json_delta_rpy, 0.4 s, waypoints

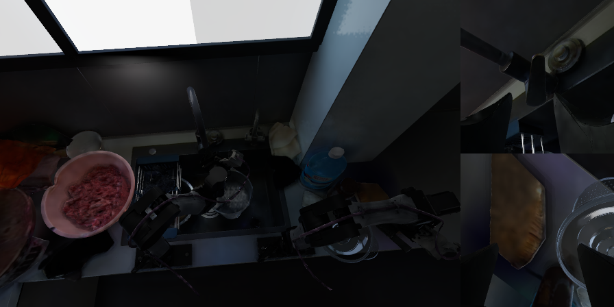R 30 -576 153, -17 -42 -89, -52 80 -28, 87. L 358 22 126, 99 -9 -14, -16 -70 -70, 46. Camera -99 -26 977, 47 -2 -88, -8 -100 -2

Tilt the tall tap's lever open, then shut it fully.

{"right": {"position": {"x": 0.1, "y": -0.1, "z": 0.2}, "rotation": {"roll": -0.1, "pitch": 0.0, "yaw": 0.0}}, "left": {"position": {"x": 47.0, "y": -5.6, "z": -8.9}, "rotation": {"roll": 0.6, "pitch": 0.4, "yaw": -0.3}}}
